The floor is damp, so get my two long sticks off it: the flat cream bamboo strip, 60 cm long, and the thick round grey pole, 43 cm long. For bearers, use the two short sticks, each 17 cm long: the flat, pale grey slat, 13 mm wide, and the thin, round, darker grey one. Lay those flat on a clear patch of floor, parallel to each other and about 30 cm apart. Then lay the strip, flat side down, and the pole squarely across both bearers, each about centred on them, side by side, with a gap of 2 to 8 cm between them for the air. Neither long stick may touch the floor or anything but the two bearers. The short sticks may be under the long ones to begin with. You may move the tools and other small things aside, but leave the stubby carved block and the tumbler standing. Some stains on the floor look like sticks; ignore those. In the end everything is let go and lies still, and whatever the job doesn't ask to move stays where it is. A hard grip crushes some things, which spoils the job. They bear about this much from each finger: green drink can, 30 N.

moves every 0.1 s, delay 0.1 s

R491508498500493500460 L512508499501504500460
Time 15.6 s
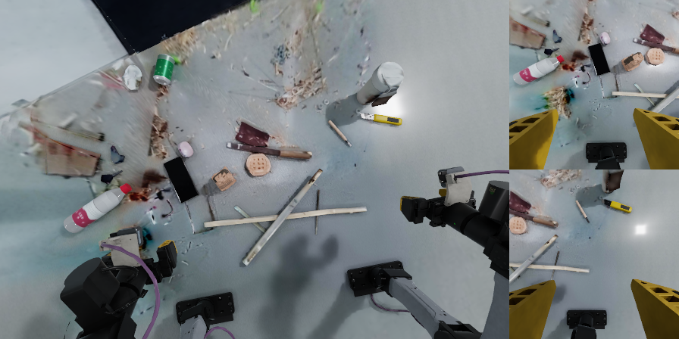C583 R608656254491590544598501517093 L435654224491587548599501517093

R482516495500487500460 L523515498501507500460
R467527491501476500476 L542525497503513500477
R456530488504468501500 L553526497506517501500
R449531487506462502500 L560529498509519501500
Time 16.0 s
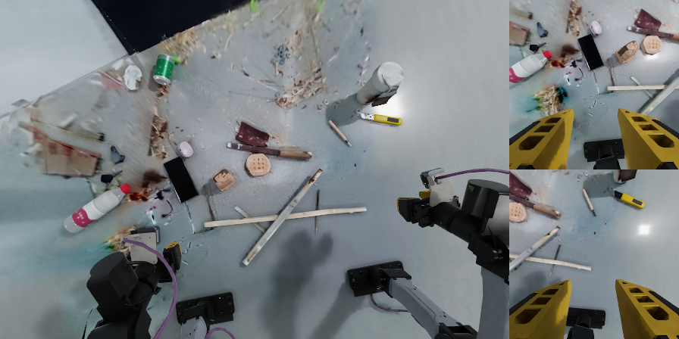C583 R603664252487592538596502530052 L444662222497589545600500506053

R446532488507459502500 L561530501510518500500
R444533490508458503500 L562531504511518500500
R443534491508457504500 L562531506511517499500
R443533491508457505500 L562530507511516498500
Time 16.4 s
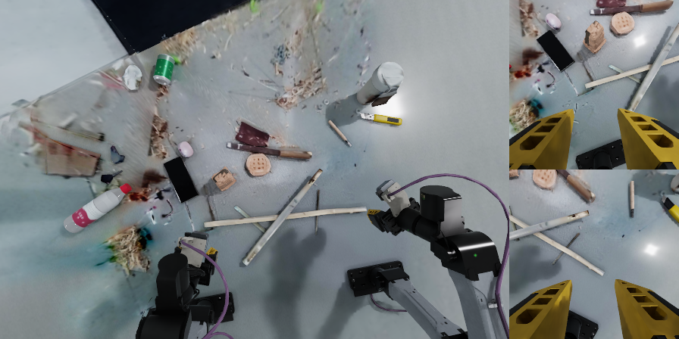C583 R587678246473592529576502564051 L466677218510588546598500479052

R443533491508457505500 L563529508512516497500
R443535490506457505500 L564529508512516496500
R442540489504456505500 L566529508512516494500
R444541489503457505500 L566528510511515494500
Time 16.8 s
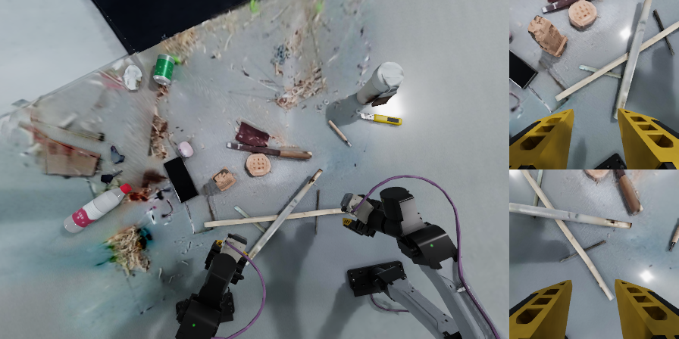C583 R571691242461591517543501590051 L487691215521587545590500456052

R445539488503458506500 L566529511510515493500
R453531489503464506500 L558523511509513493500
R460526489503469506500 L550516511509511493500
R475514492502480506500 L534503512509505493500
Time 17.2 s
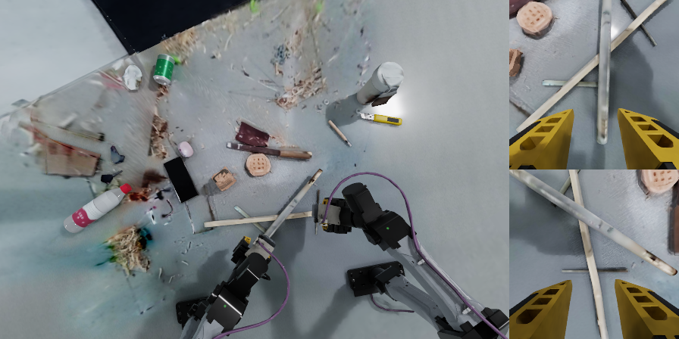C583 R556704239457590502505501600051 L505704213531585542580500440052

R485507494501488505500 L521496511507502494500
R493502494500493504500 L510493509506500496500
R495502493498495503500 L506495507504499497500
R496502492497496502500 L504496505503499498500
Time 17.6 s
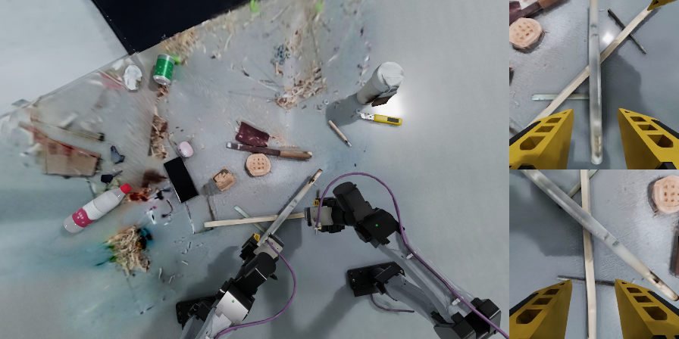C583 R552706239454589500494497600051 L511705215536582544577500436052

R497503491497497502500 L504497504503499498500
R498503492497497501500 L503498503
R499503494497498501500 L502499502
R499501497
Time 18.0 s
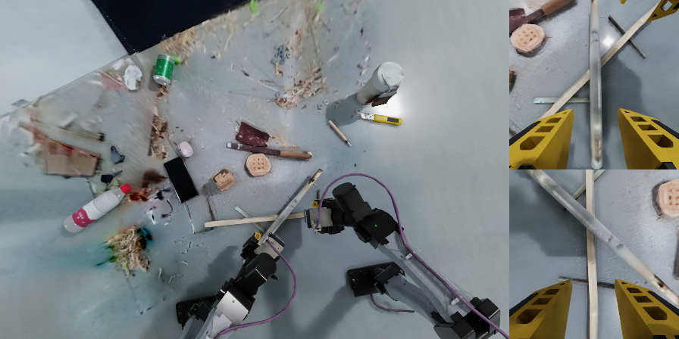C583 R551707237453588498492498600051 L512704216537580546578500437052

hold
hold
hold
hold
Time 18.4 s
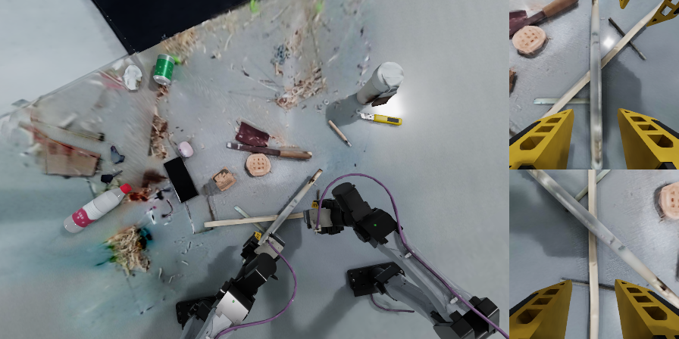C583 R550707237452588496491499600051 L512704217537580547578500437052

R499512499 L502513501
R496523499 L504526503
R493535499 L506538506
R489539502 L508540509500501500500
R488531507503502501500 L510530512502501498500
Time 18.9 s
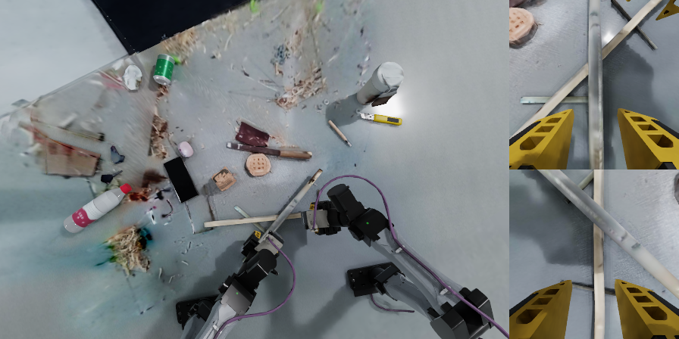C583 R550715234454588492489503599051 L512714216535583544578501437052

R488523510504502502500 L511521513504501496500
R489514512505503503500 L510511512504501496500
R492511510504503502500 L509507510504500496500
R494507508503503501500 L507502508503500497500
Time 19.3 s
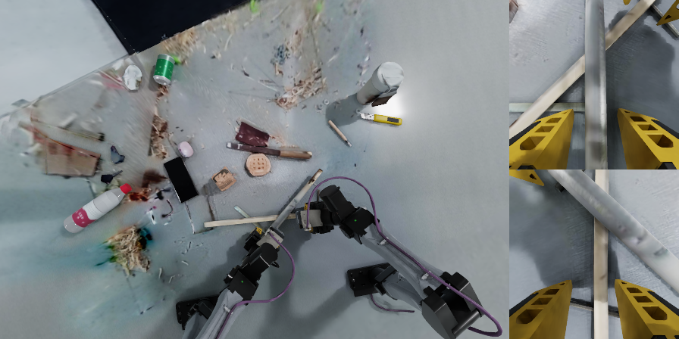C583 R548723234454588492488502599051 L513723218535583544578501437052

R496503507502503501500 L504501505
R498501506502503500500 L502499503
R499501505502503500500 L501500502
R499501504501503500500
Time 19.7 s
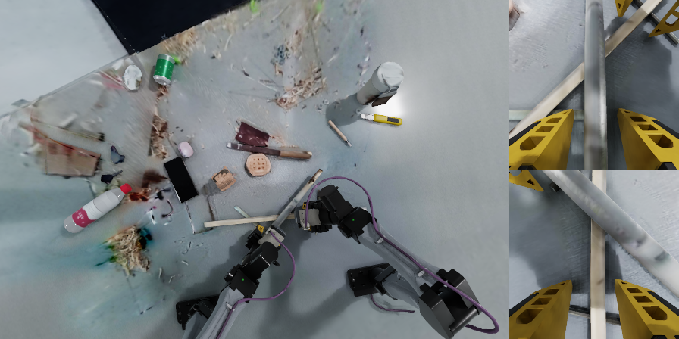C583 R547724235453588493488501599051 L515724219537581546578500437052

R499501504501503500500
R500501504
R500501503
R501501502
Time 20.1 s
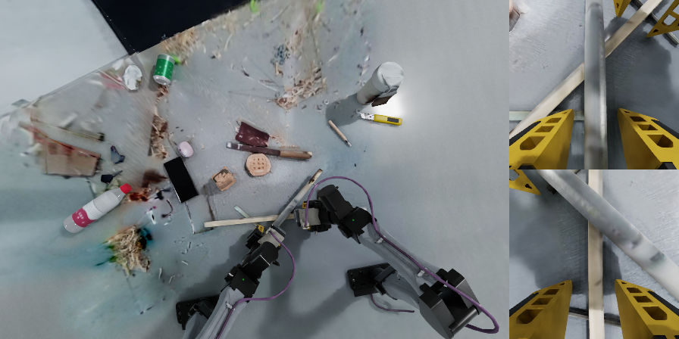C583 R546724236452587494490501599051 L515724220537581546578500437052

R501501501
R502501501
hold
hold
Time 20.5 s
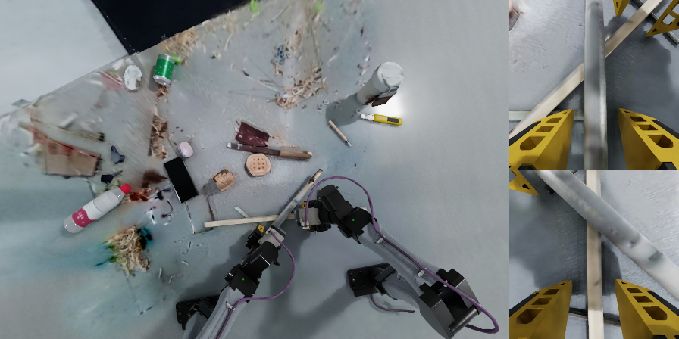C583 R546724236452588495491501600051 L515724220537581546578500437052

hold
hold
R500502500500500500460 L500500500500501500460
R500504499500500500460 L500500500500501500460
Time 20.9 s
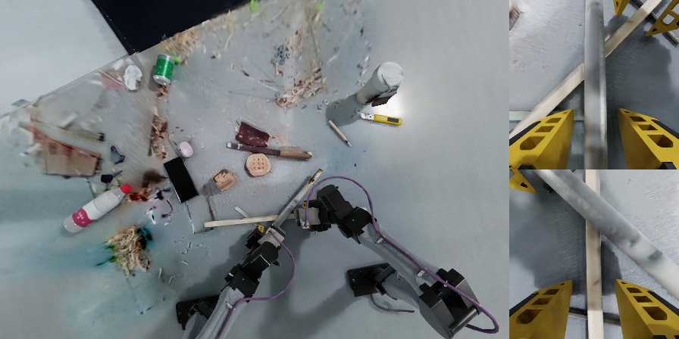C583 R547725236452588495491500600041 L515724220537581546578500437043

R500503500500500500469 L500500500500501500467
R500503500500500500480 L500500500500501500475
R500503500500500500480 L500500500500501500475
R500503499500500500480 L500500500500500500475
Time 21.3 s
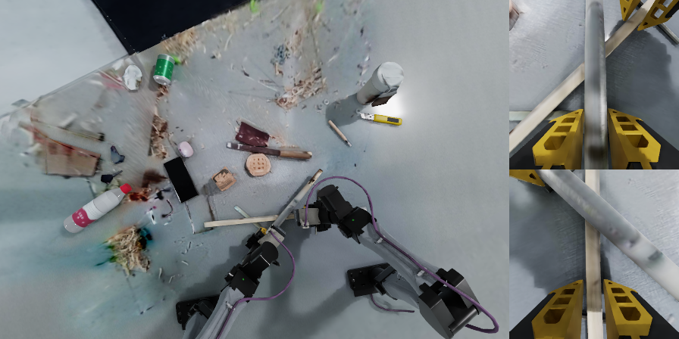C583 R547725236452588495491500600021 L515724220537581546578501437026

R500503500 L497490498499500501490
R500503500 L493480497497500502490
R504490498499500499490 L482467493497502502490
R507477495498500498490 L472455490497503502490
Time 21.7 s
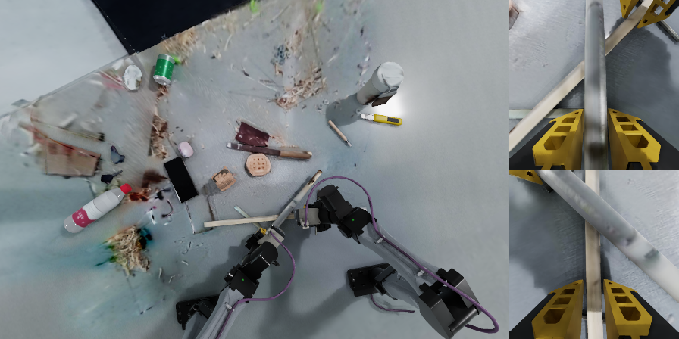C583 R547725236452588496491500600021 L513723219536582545577501437026

R521471501497501498490 L462454484498507500490
R533465508498502498490 L456460477498511501490
R550467518500503500490 L457475471496518502490
R559471524501503502490 L461487465495525504490
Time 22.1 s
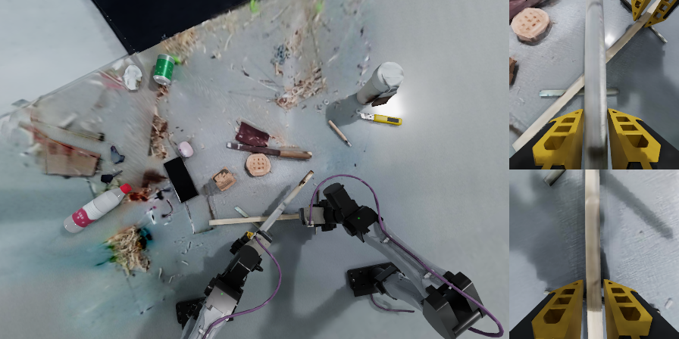C583 R553722238455589494494504600021 L501710217537581546576502435026

R563476524501501503490 L470497464494530504490
R562478522501499504490 L478500464495533502490
R561478525503498505490 L483499465496534500490
R560481527503497506490 L486496466497535499490
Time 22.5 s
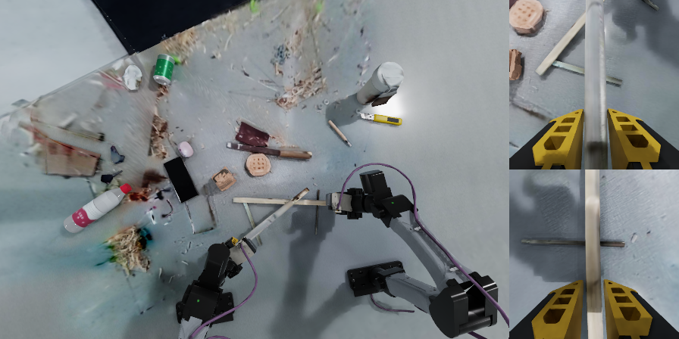C583 R576720248456590501505502600021 L488709211541584535561503421026

R560484525501497506490 L487493467497535498490
R559485522500497506490 L488490468498535498490
R558484519500497506490 L488489470498534497490
R556484517500497506490 L488488469498534496490
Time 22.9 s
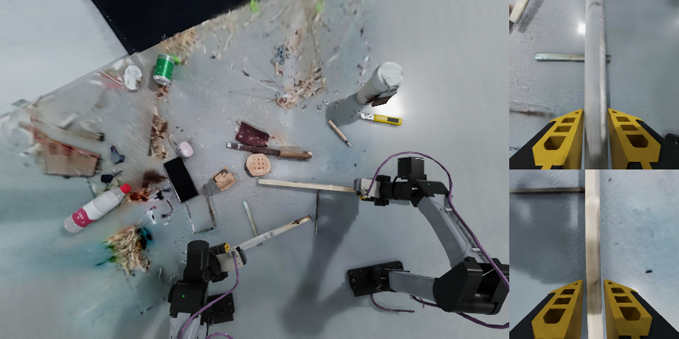C583 R599719260457590505510499599021 L480711205546586522537504407026

R545491512499497506490 L488489468496533496490
R534498508498497506490 L489488467496532496490
R516505499498496506490 L492487468496528495490
R505507496498496506490 L495486469495525495490
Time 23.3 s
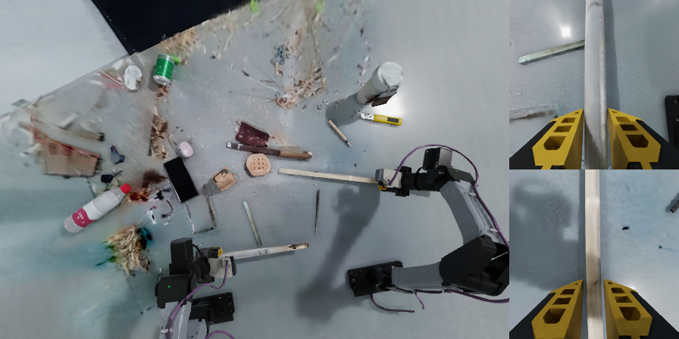C583 R616722267456590507512498599021 L473711201548587509510504401026

R499504495499497505490 L500486474495517495490
R498503496499498504490 L504487479494511495490
R499504497500498503490 L506487481493506495490
R499507496499499503490 L506488484493503496490
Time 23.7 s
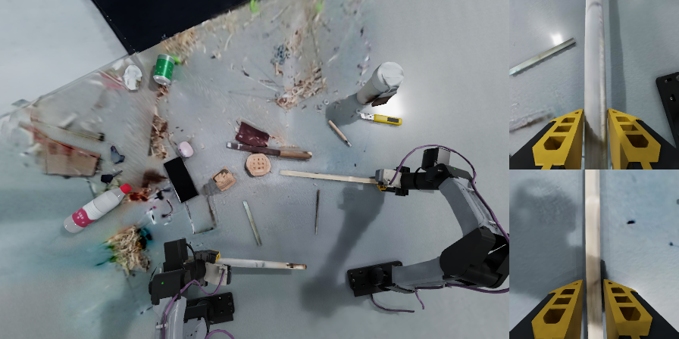C583 R616725267454588505510499599021 L471711198549587502493506400026

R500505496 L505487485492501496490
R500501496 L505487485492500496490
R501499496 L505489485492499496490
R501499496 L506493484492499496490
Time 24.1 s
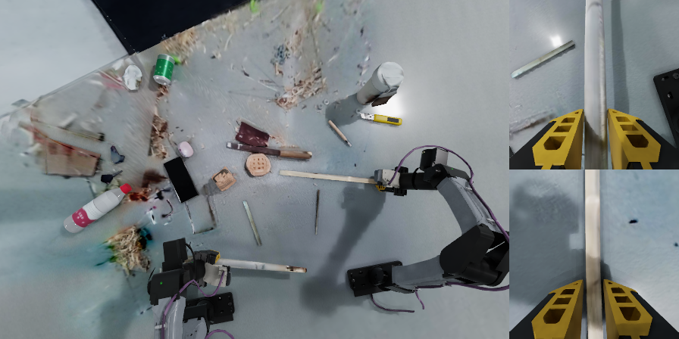C583 R616727267453588505510499599021 L471709198549587501490506401026

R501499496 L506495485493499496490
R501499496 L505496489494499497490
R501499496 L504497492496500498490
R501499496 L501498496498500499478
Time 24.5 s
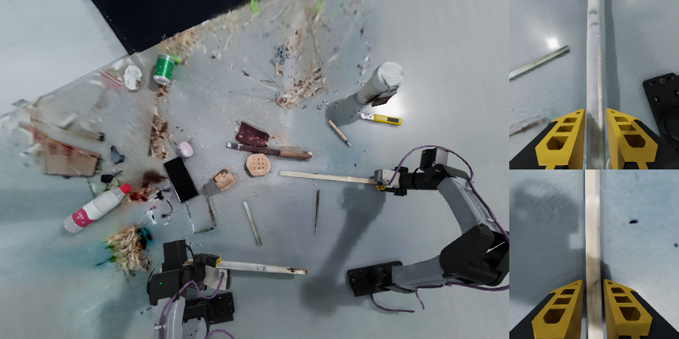C583 R616727267453588505509499600021 L472708195552585496491501400011

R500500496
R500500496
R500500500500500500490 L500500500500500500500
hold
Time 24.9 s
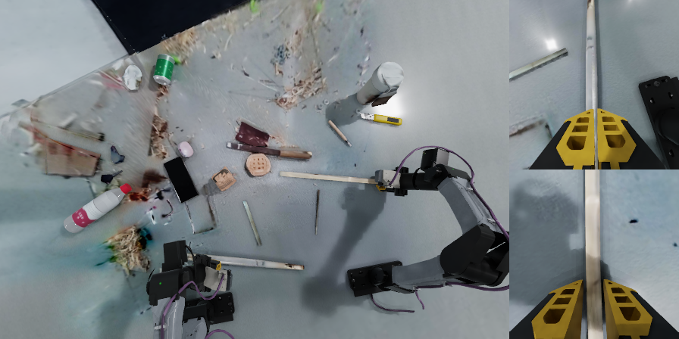C583 R616726267452588506509498600021 L472707194553585495491499400000

hold
hold
R500500500500500500524 L500500500500500500540
R500500500500500500524 L500500500500500500540
R500500500500500500520 L500500500500500500540
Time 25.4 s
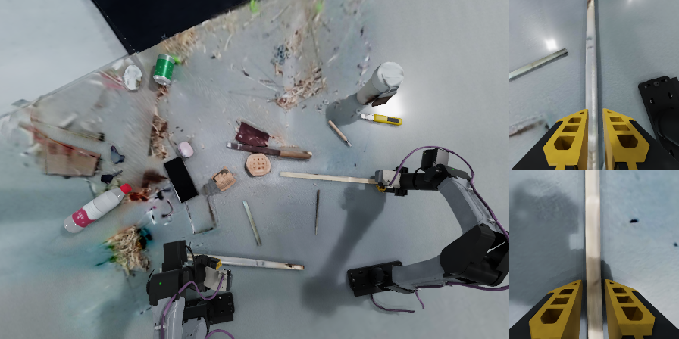C583 R616727267452588506509499600034 L472707193553584495491499400026

L500500500500500500517
L500500500500500500509
hold
hold
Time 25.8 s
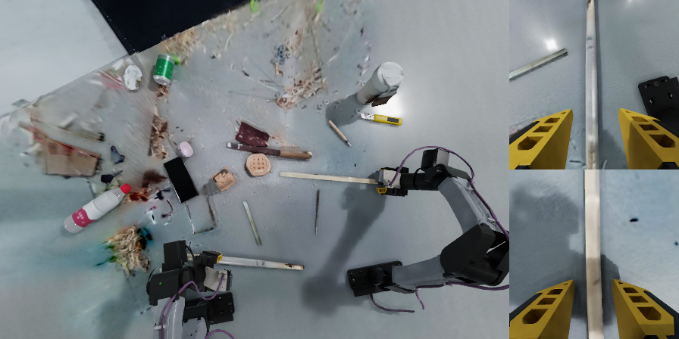C583 R616727267452587506509499600044 L472707193553584495491499400055

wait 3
R498489497499500500500 L507508502500500498500
R497480494497500501500 L513516503500501496500
R491467492497502500500 L518527504500501495500
R485455494499504499500 L521537505500501495500
R467456493502510496500 L517540507502499496500
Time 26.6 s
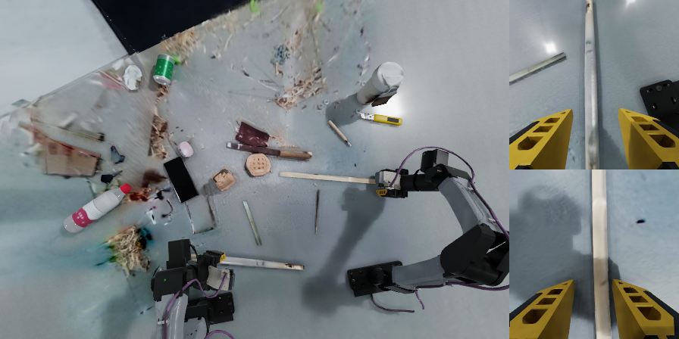C583 R615725264451587502509503599044 L476711193556582492490498401055

R448463489502516494500 L513539510504498497500
R434477482500521494500 L508533510505498498500
R432488486500526493500 L505526510505499499500
R434491496503530493500 L504521509504499500500
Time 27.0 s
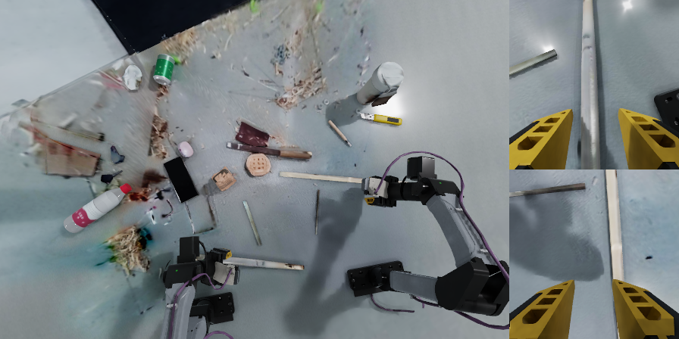C583 R598717256456590503516505599044 L479720193559580491490497401055

R434489504507533494500 L504520506503499500500
R433487506508535495500 L503516503
R432485505507536496500 L503512501
R431485503506537497500 L502509502
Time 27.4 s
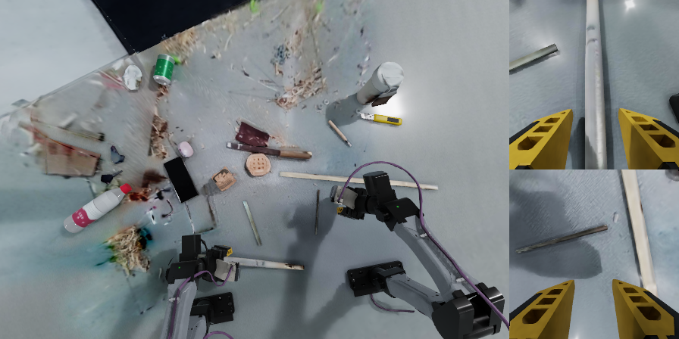C583 R574718248467594507535505594044 L479724195559581493490499400055

R431485501506538498500 L502509500
R429483503506538500500 L503508499
R425482506506538501500 L503508499
R423484504505537501500 L502507499
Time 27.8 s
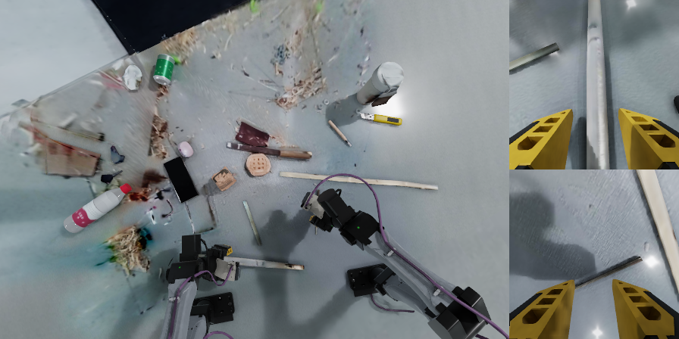C583 R552717240478597512556502583044 L479725195559581494491500400055

R424485499504537501500 L501504501
R427486493502536500500 L500502501
R430487490500535499500
R432488488499535499500
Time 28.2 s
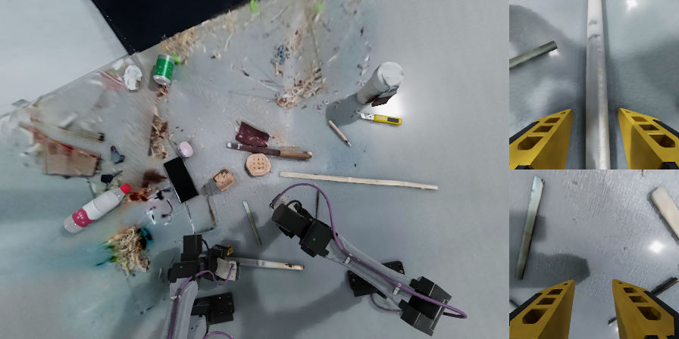C583 R526716236484597517575501566044 L480726195559581495491500400055

R434488486499534499500
R446497486499530499500
R457505487499527498500
R478516493500520497500
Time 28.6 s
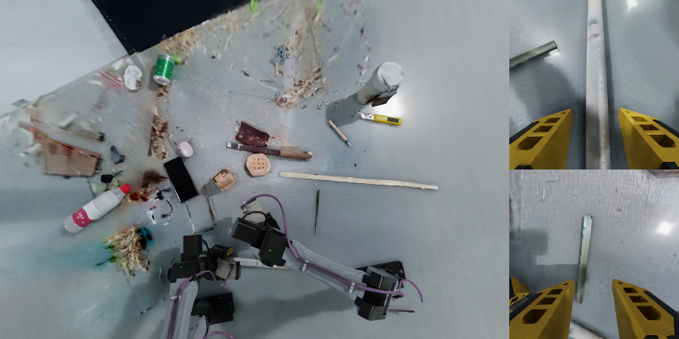C583 R502716230489598517589503545044 L480726195559581495491500400055

R491524499501515498500
R499520503502510499500
R498514505503507501500
R495512506504505502500
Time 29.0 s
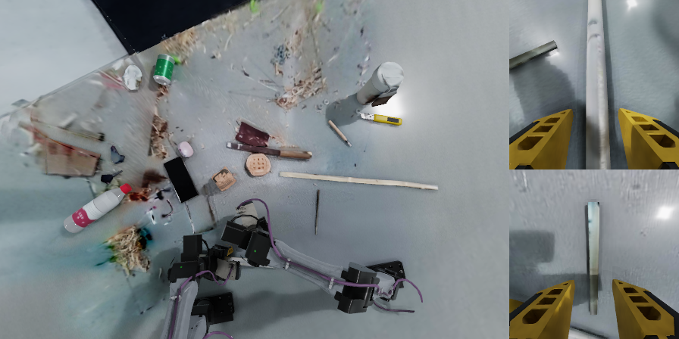C583 R500723227495599514594499535044 L480726195559581495491500400055

R494513507505504503500
R492510507505503503500
R492506507505503504500
R490502507505503504500
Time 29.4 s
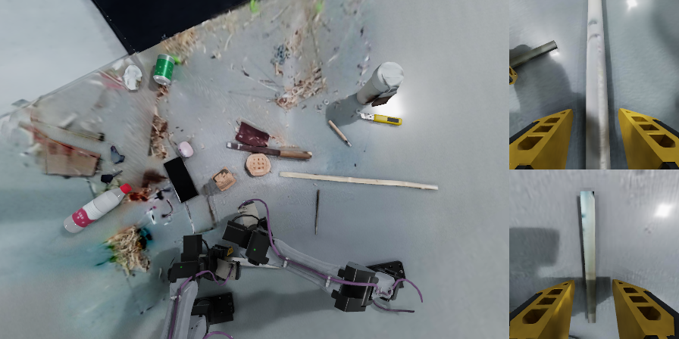C583 R501726227497599514594498534044 L480726195559581495491500400055

R491501507505503504500
R491499507505503504500
R491499507505503504500
R491499507505503504500
R491499507505503504500
R491500507505503504500
R491499507505503504500
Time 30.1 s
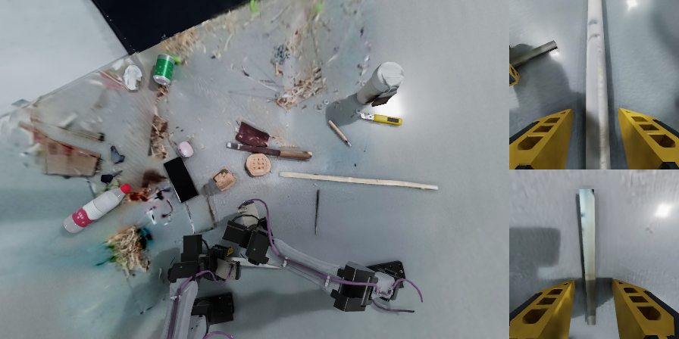C583 R500727227497599514594498533044 L480726195559581495491500400055

R492499507504503503500
R495500504503502502500
R498500501
hold
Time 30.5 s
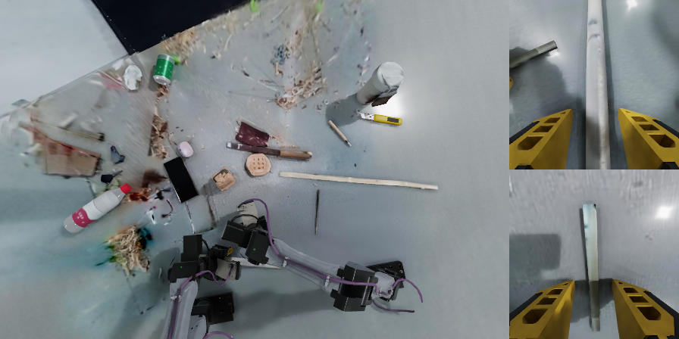C583 R499727229494598518595500531044 L480726195559581495491500400055

hold
R501501498
R501501499
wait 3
R501501499499499499460
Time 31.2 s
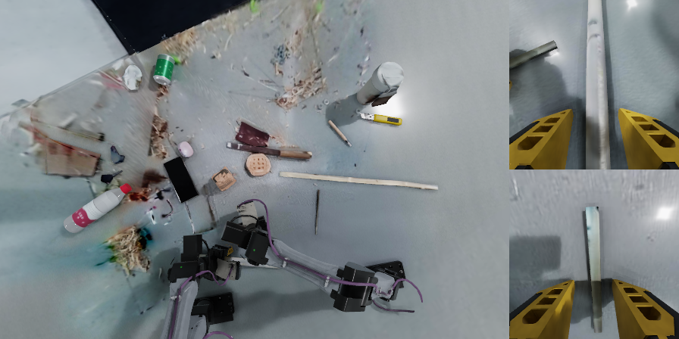C583 R498727229493598519595501530044 L480726195559581495491500400055

R501501500499499499460
R500501500500499500478
R500500500500499500489
R500500500499500500489
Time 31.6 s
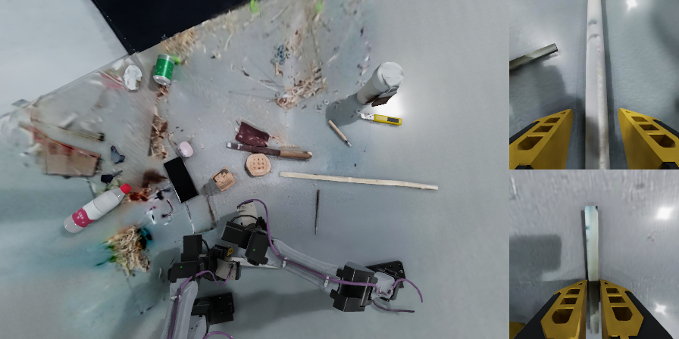C583 R498727229494598519595500530012 L480726195559581495491500400055

R500500500499500500489
R505487498499500498490
R509475497498500497490
R525466498499501497490
R537459499499503499490
R558460500500505500490
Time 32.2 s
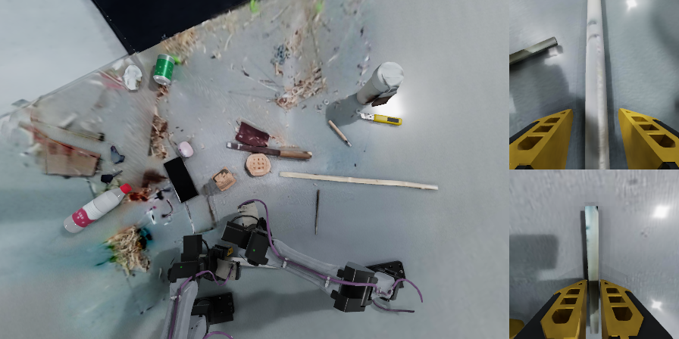C583 R501726228498598517595497530012 L480726195559581495491500400055

R569458503501506503490
R574462507502508505490
R569468510503507508490
R563474511504506509490
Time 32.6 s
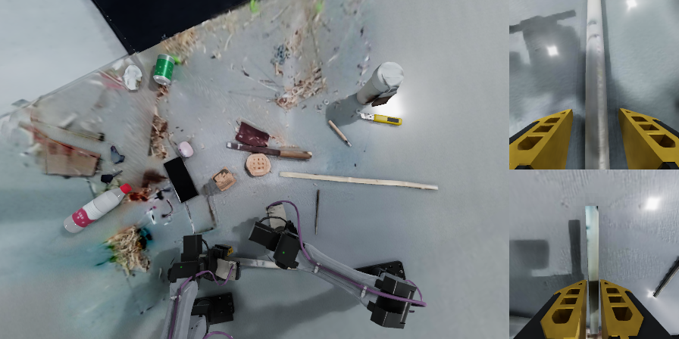C583 R526719226504599515597492524012 L480726195559581495491500400055

R561477511504506510490
R561479510504506509490
R564481509504505508490
R565484507504504507490
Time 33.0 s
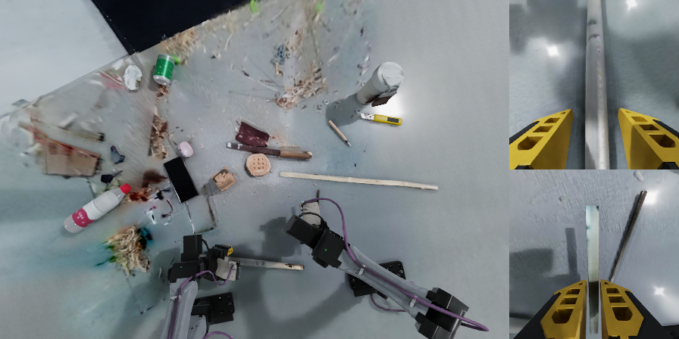C583 R550716229503599516599494515012 L480726195559581495491500400055

R567486505503504507490
R568488504503503506490
R568489503502503506490
R569491502502502505490
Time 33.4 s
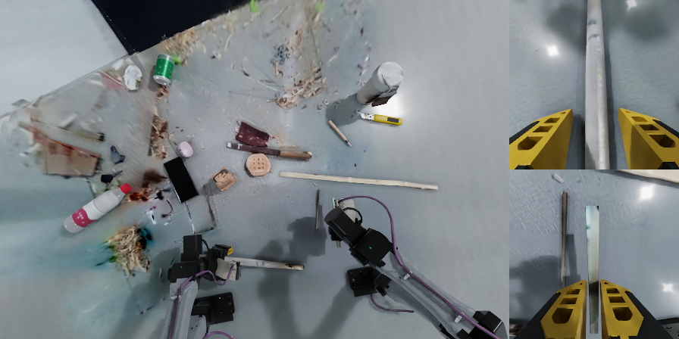C583 R575714231503598518600496504012 L480726195559581495491500400055

R570493499501500504490
R571495496500499503490
R570495494500497503490
R568496494500496503490
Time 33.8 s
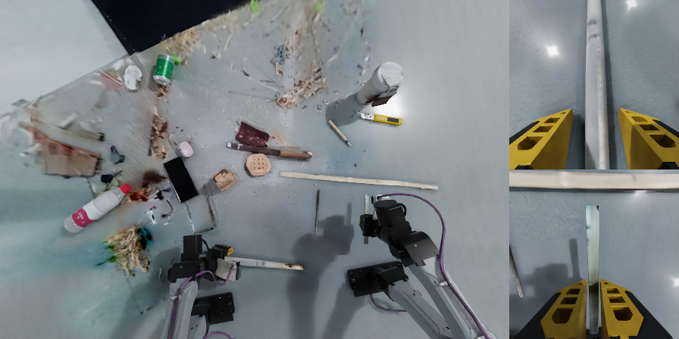C583 R601713234504598519600498491012 L480726195559581495491500400055

R566496494501494503490
R559504496501493503490
R553512499502492503490
R533522504504491502490
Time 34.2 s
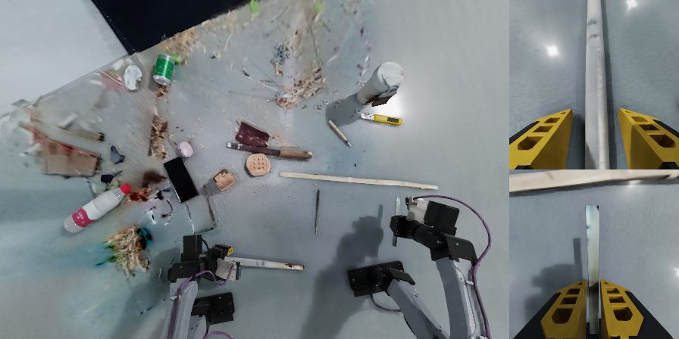C583 R626714231505599514599498483012 L480726195559581495491500400055

R520526510507491501490
R507522512509491500490
R503516514509494501490
R503509515510497500490
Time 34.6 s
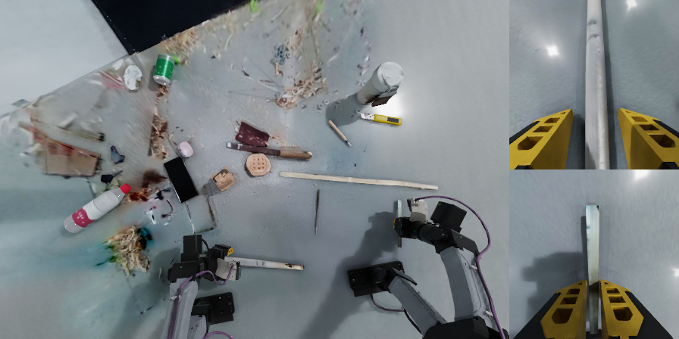C583 R633724229502599511599499489012 L480726195559581495491500400055

R502506514509498500490
R501503511508499500490
R500500509506499501490
R499499506505499502490
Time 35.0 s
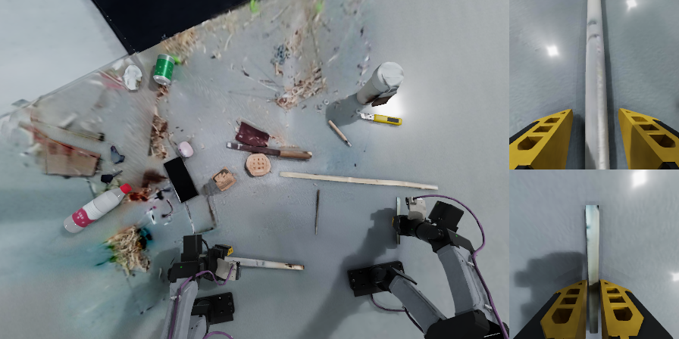C583 R634727231504599515599498490012 L480726195559581495491500400055

R498498505504499502490
R498498504504499502490
R498498503504499502490
R498498503504500502490
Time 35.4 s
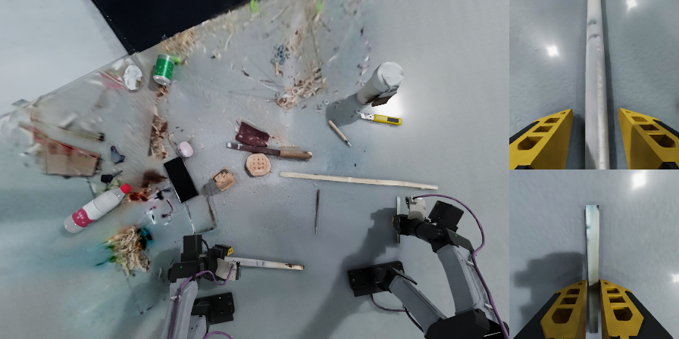C583 R634727232503599516600498491012 L480726195559581495491500400055

R499498503503500501490
R499498503
R500497502
R500497502
